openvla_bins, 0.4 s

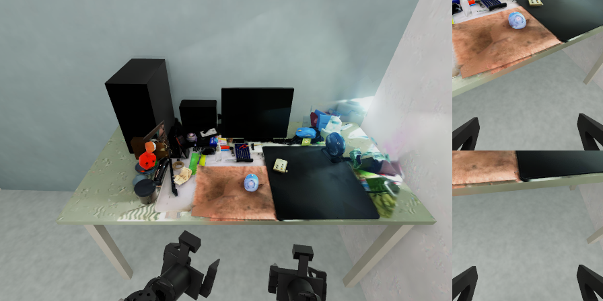R 181 326 612, 10 -2 99, 99 8 -10, 90. L -64 270 577, 42 -10 90, 87 32 -37, 89. Base. Head 0 40. Camera 742, 0 -77 -64

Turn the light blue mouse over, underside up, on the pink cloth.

128 128 128 128 128 128 253 128 128 128 128 128 128 253 144 132 128 128 128
